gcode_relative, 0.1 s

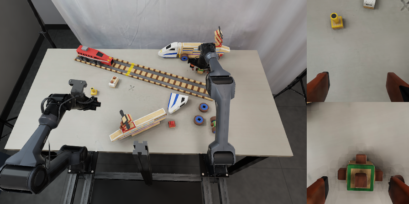R 541 -292 35, 23 -6 -97, -25 -97 0, 78. L 230 277 162, 49 -5 -87, -11 -99 -1, 71. Camera -192 -49 903, 50 3 -86, 3 -100 -2

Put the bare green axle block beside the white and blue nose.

T1 G91 G1 X0.7 Y-0.3 Z-2.4 A0.0 B0.0 C0.0 S78.0
T2 G91 G1 X0.0 Y0.0 Z0.0 A0.0 B0.0 C0.0 S71.9
